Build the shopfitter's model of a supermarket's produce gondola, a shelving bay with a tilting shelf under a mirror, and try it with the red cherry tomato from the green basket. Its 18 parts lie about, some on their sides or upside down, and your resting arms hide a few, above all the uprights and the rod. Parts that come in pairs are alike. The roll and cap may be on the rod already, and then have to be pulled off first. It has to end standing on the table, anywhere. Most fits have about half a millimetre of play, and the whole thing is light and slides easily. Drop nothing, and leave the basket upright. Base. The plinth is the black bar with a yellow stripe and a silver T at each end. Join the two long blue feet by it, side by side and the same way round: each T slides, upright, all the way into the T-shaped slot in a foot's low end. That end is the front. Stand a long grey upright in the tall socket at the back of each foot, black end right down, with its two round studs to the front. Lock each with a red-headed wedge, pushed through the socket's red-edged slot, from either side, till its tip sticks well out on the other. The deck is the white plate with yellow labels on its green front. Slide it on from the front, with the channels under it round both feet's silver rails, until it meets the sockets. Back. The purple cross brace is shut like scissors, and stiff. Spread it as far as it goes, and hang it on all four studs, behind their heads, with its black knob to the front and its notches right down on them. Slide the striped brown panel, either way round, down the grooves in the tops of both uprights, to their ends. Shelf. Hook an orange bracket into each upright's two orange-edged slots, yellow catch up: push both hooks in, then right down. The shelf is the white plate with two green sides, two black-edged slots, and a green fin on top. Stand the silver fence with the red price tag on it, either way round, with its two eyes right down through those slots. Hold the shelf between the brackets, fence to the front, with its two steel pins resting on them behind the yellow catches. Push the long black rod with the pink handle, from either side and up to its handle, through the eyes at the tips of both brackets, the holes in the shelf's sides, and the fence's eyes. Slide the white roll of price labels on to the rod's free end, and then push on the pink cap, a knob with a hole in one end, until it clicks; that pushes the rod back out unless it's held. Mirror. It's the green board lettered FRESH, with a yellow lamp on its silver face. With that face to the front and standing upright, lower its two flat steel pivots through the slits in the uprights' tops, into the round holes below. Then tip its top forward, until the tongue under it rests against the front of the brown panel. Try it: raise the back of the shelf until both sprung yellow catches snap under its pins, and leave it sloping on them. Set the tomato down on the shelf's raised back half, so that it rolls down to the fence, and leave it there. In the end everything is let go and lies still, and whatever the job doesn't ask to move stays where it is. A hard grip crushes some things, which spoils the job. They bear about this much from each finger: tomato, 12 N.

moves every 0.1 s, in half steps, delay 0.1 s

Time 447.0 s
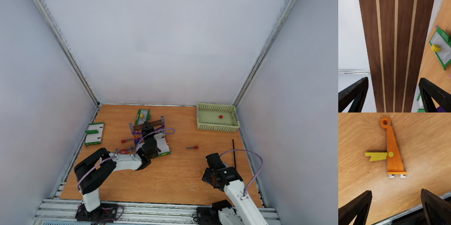C550 R558703300510598517587500450065 L464673371472501596502600500062

L500500500500500500460
L500500500500500500460
L499500498500500500460
L500500500500500500460
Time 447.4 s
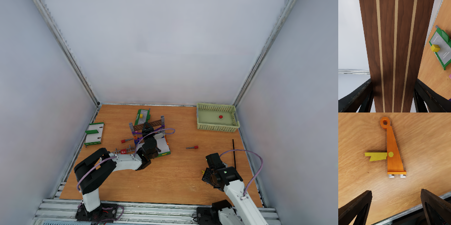C550 R558703300510598517587500450065 L464673371472501596502600500049

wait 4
L500498500
L500496500
L500492500499500503490
L500490500
L500488500
L500486500498500505490
L497486499
L495488498
